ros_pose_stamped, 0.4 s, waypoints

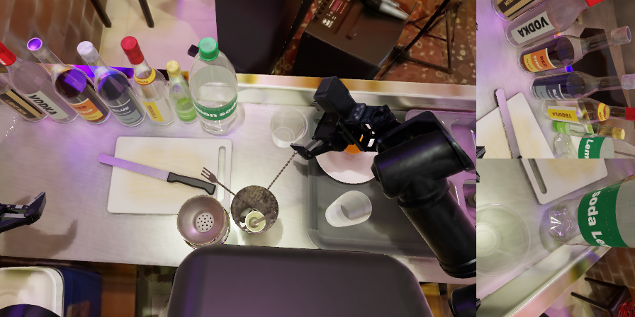R 442 -87 103, 29 62 -73, 91 -42 0, 106. L 260 440 194, 78 -27 -57, -37 -93 -6, 107. Camera 139 32 810, 29 2 -96, 7 -100 0
right_pose: {position: {x: 0.4417, y: -0.0868, z: 0.1025}, orientation: {x: -0.783, y: -0.500, z: -0.314, w: 0.197}}
right_gripper: {position: 0.1060}
left_pose: {position: {x: 0.2601, y: 0.4402, z: 0.1939}, orientation: {x: 0.868, y: -0.179, z: 0.459, w: 0.061}}
left_gripper: {position: 0.1066}

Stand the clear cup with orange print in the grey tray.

right_pose: {position: {x: 0.4517, y: -0.0632, z: 0.0751}, orientation: {x: -0.783, y: -0.500, z: -0.314, w: 0.196}}
right_gripper: {position: 0.1055}
